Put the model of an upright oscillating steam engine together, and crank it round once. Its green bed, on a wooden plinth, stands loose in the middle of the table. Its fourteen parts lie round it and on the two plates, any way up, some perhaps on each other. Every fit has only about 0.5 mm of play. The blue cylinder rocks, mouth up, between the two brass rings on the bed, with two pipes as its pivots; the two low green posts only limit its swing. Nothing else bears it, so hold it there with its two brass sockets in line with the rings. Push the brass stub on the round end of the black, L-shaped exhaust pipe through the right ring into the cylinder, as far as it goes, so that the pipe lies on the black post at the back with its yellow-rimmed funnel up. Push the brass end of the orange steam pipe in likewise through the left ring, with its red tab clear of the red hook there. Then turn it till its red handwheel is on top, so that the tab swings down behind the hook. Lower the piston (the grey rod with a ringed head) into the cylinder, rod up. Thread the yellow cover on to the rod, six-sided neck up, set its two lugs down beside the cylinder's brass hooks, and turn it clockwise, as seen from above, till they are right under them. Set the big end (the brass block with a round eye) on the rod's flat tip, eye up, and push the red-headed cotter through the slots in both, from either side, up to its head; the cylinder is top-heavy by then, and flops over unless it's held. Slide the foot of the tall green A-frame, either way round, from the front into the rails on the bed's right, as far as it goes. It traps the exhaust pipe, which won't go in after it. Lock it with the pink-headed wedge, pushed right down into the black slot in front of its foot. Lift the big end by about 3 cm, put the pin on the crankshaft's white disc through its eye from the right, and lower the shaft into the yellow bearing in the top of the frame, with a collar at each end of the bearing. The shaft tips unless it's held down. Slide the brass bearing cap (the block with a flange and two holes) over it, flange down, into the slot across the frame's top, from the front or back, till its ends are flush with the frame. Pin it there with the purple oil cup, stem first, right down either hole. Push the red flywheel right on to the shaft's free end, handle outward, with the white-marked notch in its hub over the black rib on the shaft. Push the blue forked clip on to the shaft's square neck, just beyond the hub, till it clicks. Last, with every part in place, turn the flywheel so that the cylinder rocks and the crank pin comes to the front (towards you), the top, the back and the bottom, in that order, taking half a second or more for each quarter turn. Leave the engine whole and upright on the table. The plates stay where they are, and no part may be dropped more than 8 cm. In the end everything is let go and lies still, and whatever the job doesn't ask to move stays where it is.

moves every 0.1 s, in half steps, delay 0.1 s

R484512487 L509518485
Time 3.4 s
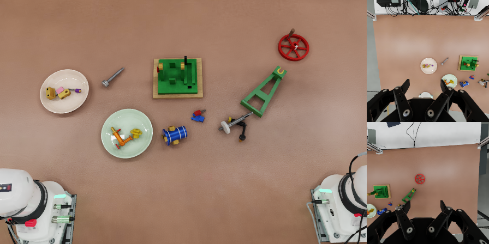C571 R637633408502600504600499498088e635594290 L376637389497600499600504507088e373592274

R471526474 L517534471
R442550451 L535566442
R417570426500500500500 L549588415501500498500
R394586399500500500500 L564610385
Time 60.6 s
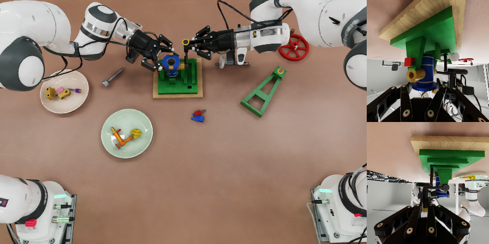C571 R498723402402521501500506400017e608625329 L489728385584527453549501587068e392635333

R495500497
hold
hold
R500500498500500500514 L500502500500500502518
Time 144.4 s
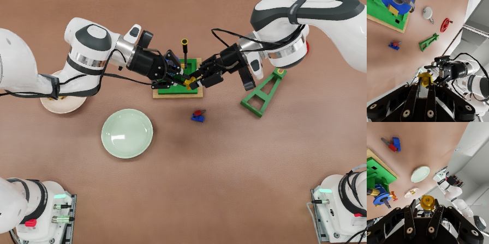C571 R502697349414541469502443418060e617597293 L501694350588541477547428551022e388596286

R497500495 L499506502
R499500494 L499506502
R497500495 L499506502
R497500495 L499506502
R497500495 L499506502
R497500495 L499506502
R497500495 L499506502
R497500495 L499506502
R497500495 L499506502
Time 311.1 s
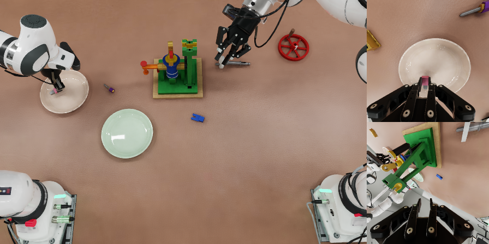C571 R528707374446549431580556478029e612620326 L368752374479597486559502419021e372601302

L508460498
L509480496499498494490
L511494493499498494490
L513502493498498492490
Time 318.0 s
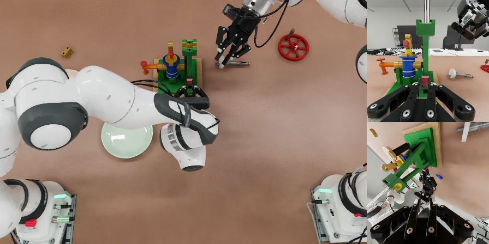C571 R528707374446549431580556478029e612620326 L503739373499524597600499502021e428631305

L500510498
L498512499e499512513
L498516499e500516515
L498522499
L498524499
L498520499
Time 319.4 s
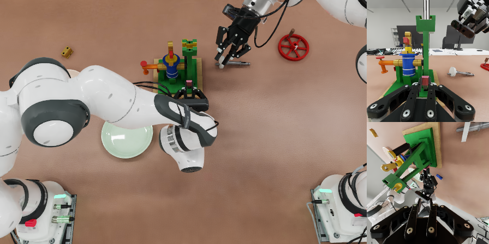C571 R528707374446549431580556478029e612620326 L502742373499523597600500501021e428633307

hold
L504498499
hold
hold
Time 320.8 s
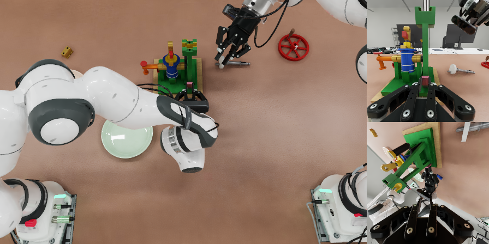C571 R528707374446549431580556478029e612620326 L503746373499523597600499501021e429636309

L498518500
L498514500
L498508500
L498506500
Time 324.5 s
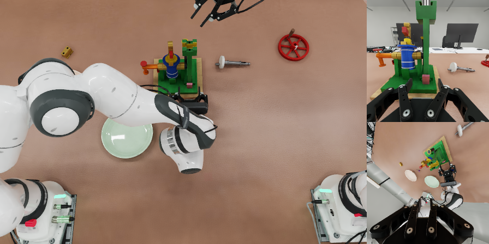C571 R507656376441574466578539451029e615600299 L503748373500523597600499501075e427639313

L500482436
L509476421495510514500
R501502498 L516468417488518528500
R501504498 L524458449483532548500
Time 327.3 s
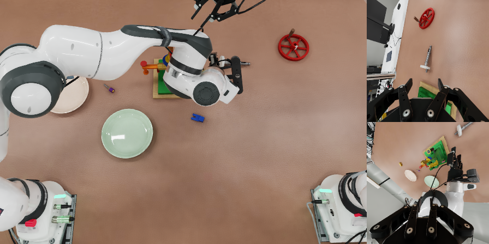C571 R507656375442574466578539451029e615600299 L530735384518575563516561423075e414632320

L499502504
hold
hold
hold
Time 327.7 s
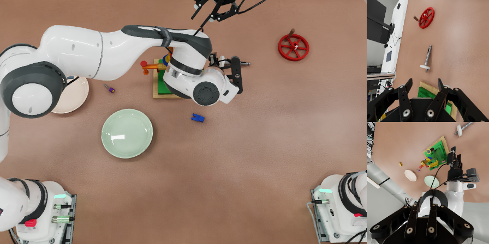C571 R507656375442574466578539451029e615600299 L529735384518575563516561423075e414632320

hold
hold
R512514505507492502507 L498500499500500500469
R523528509513482503507 L498500500500500500469
R546552519526468504506 L498500500500500500470
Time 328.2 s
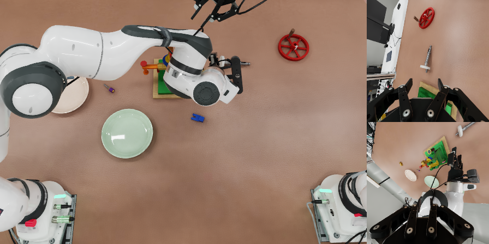C571 R507657375442574466579541454033e615600299 L530735384518575564516562423067e414632320

R569572528535456501500 L498500500500500500486
R588590538544444503500
R599602541550436504500
R603608542553432505500
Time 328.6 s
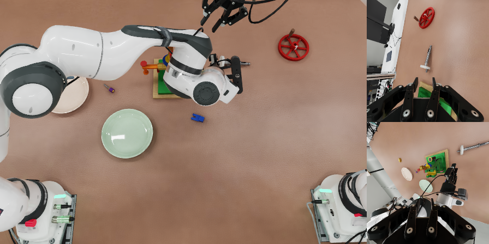C571 R516667378448579468585549483036e616600299 L529735384518575564516562423045e414632320

R605610541555430505500
R606610537555430505500
R608610535557430504500
R609608532557430504500
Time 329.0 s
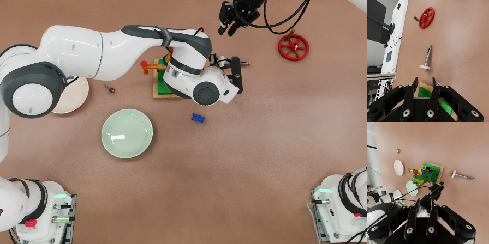C571 R531685386456586475581550530036e618600300 L529735384518575564516562423045e414632320

R611608530557430504500
R610608528557430504500
R610610528556430502500
R606616529556430502500 L498478509502498500500
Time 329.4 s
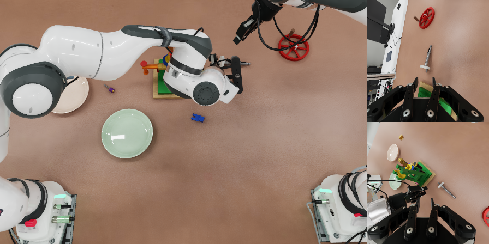C571 R546703392460591487560537571036e620599300 L529735384518575564516562423045e414632320

R602620528556430502500 L499456519
R592630530555430505500 L495416538506494500500
R579642534553432505500 L491378554508494500500
R554644534543442506500 L479346563509492502500
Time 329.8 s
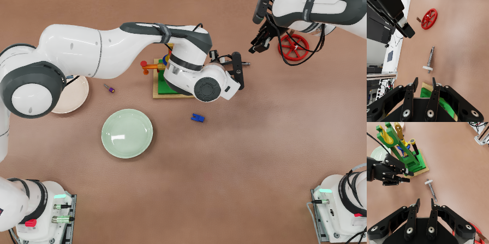C571 R561722397461592501526510596036e621600302 L530731387518575564518562423045e414631320

R531644531534452506500 L469328566507490504500
R499614527520472505500 L454322561504490507500
R477588522509486504500 L445324553502490510500
R470546520503496505500 L432332542496490509500e456436466
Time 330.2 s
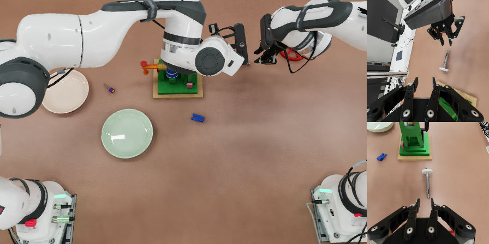C571 R569743399460591508502492600036e620605312 L528707398516573566521563425045e409625318

R469516522502500508500 L422338534490492511500
R477498522500502508500 L406344522480496511500
R485492520500504506500 L394348512474500511500
R488494519500504506500 L380368489458510506500
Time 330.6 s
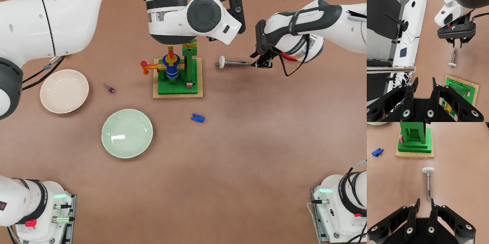C571 R567748400460591508499491600036e619608315 L518683404512579561521558421045e402616314

R487496516498504507500 L371388471445518502500
R489498513497502505500 L379428452438530491500
R492502508 L391460443436536483500
R492504502 L412496438439538472500
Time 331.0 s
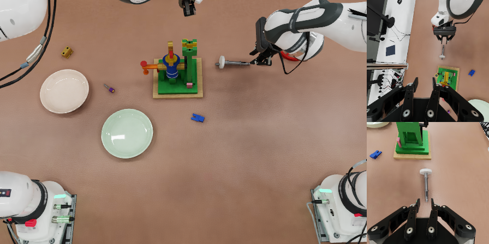C571 R566746402459591509501490600036e619608316 L502665400520592533513531406045e388609312

R496504499 L427522432442540465500e388500516
R498502499 L446538435446536452500e379518528
L462544441450534442500
L469550460456524431500
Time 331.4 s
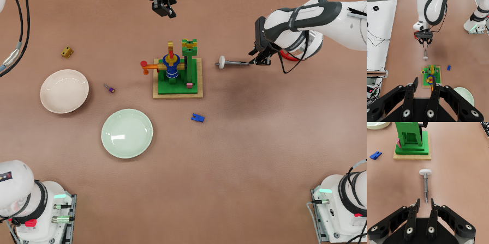C571 R565747402458590508501492600036e619609317 L490666393541591500497501400045e372609313

L472552472458518422500
L466560490462506415500
L459566502465496410500
L447578509470482413500
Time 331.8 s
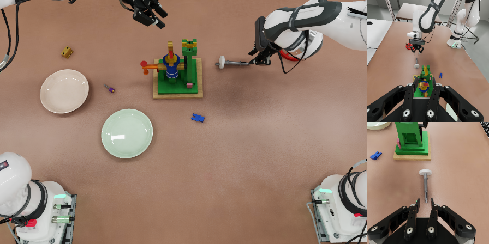C571 R565747402458590508501492600036e619609317 L482678392568570481489484402045e351620321

L437586514473474416500
L437584506478470429500
L440580499481470443500
L456556490486476460500
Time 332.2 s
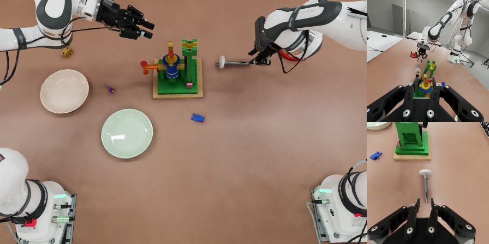C571 R565747402458590508501492600036e619609317 L470697397591540485496474404045e328645326

L470532487489480472500
L488500486496490483500
L499480488500496492500
L505470488
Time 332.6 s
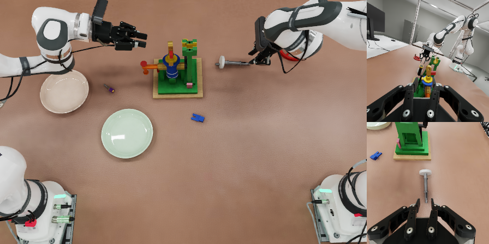C571 R565747402458590508501492600036e619609317 L464708397596526493502467406045e318661324

L505470488
L505470488
L505470488
L503476489
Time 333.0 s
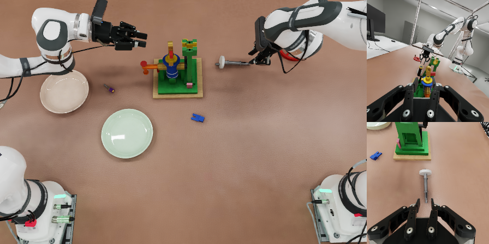C571 R565747402458590508501492600036e619609317 L465706397597525493501467406045e318662323

L500486492
L494496493
R501500498 L493502498
R501502498 L494504500
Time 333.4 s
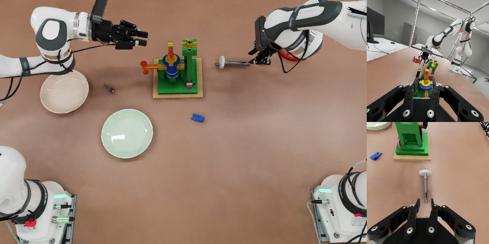C571 R565747402458590508501492600036e619609317 L466703396597523493501468405045e317662323

R503502497 L496504501
R501502498 L500504500
R501502498
R501502498
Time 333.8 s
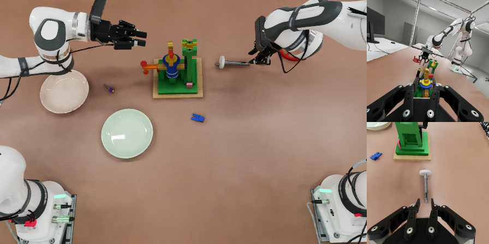C571 R565747402458590508501492600036e619609317 L465703396597524493501468405045e317661322

R501502498
R501502498 L502502501
L502502501
L502502501
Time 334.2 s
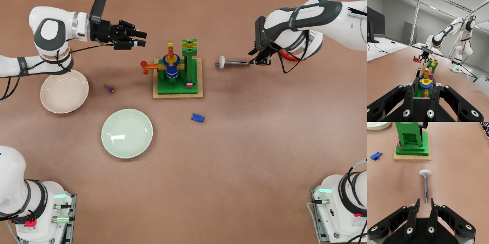C571 R565747402458590508501492600036e619609317 L465704396597525493501468405045e317660322

L502502501
L502502501
L500502502
L501502504
L499502504
L501502504
hold
L501500504
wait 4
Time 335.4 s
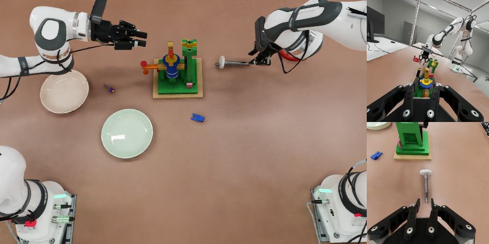C571 R565747402458590508501492600036e619609317 L465704396597525493501468405045e317660323

hold
R499504502492498500500
R498508507484496500500
R495512512475496500500
R489514523474494503500
R481528530478496502500
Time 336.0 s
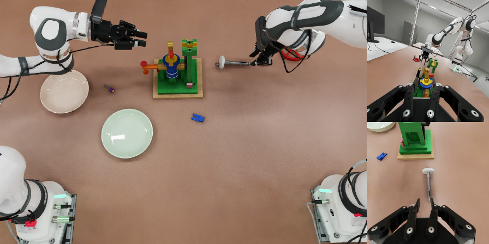C571 R566747400459591499499500600036e620610317 L465704396597525493501468405045e318660323

R473542532482496502500
R470552526488496503500
R468556520492498502500
R469552518
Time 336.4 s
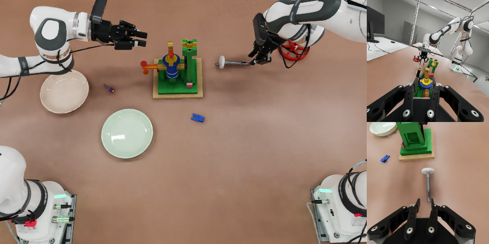C571 R565750401459591491498509600036e619613321 L465704396597525493501468405045e318660323

R471546516
R471538518
R474536519
R479528522
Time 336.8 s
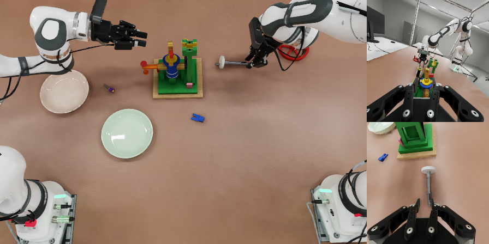C571 R563754400459591489497511599036e618616324 L465704396597525493501468405045e318660323

R481524523
R484520525
R484516525
R484516525
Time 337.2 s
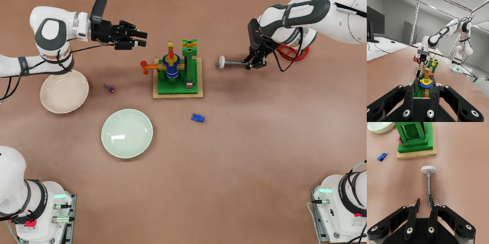C571 R562756401459591488497511599036e617617325 L465704396597525493501468405045e318660323

R485516520
R487514514
R491508506
R494502501
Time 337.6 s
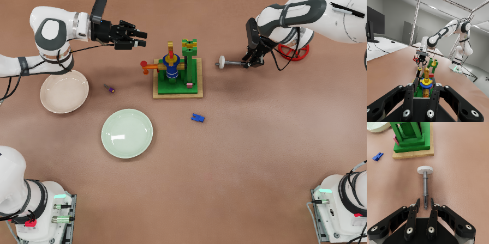C571 R561758403459591489497510599036e616619327 L465704396597525493501468405045e318660323

R498494499
R500494498
R501494496
R501494496
R501494496
R501494496
R501494496
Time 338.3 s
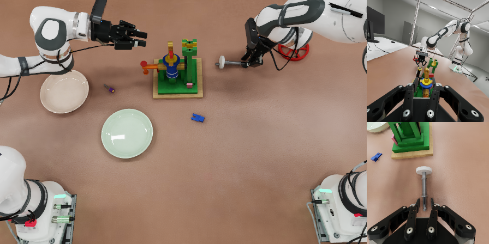C571 R560758404459590490497510599036e616620328 L465704396597525493501468405045e318660323

R501494496
R503494495
R503496495500498500464
R503496495500498500464
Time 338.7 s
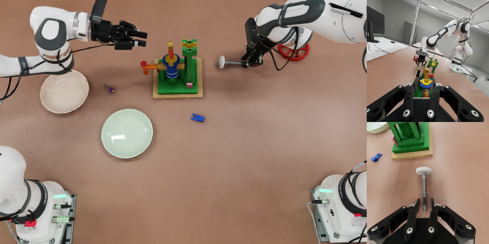C571 R560758404458590490498510599035e616620328 L465704396597525493501468405045e318660323

R503498495500498500466
R503498495500498500481
R505500495500498500489
R503500495500498500489
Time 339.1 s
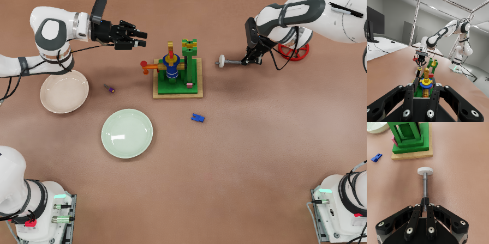C571 R560758404458590490498510599012e616620327 L465704396597525493501468405045e318660323

R503500495500498500489
R503500495
hold
hold
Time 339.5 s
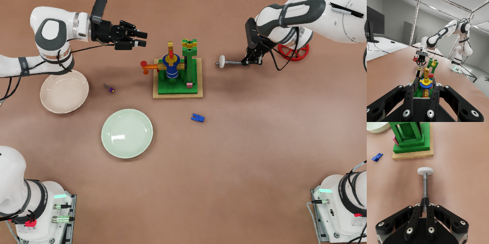C571 R560758403458590490497510599012e616620327 L465704396597525493501468405045e317660323

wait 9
R500486502
R500474502
R500454502
R500438500
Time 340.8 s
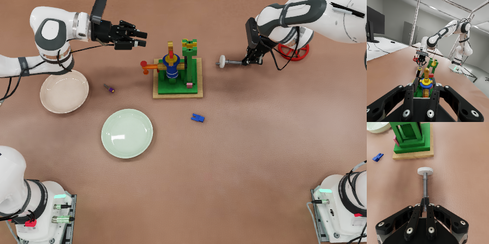C571 R560757404458590490497510599012e617619327 L465704396597525493501468405045e317660323

R501436496
R504440493
R508460492
R510480491497502495490
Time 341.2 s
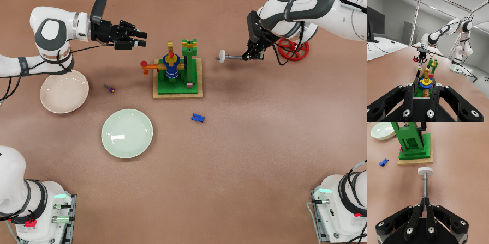C571 R559748404456590491496508600012e618615323 L465704396597525493501468405045e317660323

R511494493497502495490
R509502496497502495490
R510502498497502495490
R508500500497502495490
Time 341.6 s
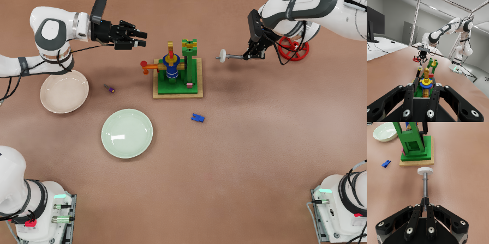C571 R559746403457590490496509600012e618614322 L465704396597525493501468405045e317660323

R506500500
R504498501
R501498504
R499496504
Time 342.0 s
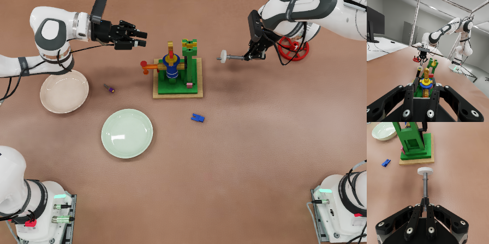C571 R560747403458590490497510599012e618614322 L465704396597525493501468405045e317660323

R497498505
R497498503
R495500503
R497500503
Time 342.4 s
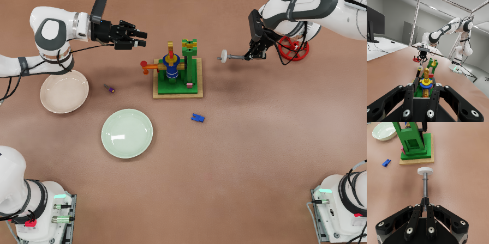C571 R561746403458590489497510599012e618614322 L465704396597525493501468405045e317660323

R497500503
R497502503
R499502502
hold
hold
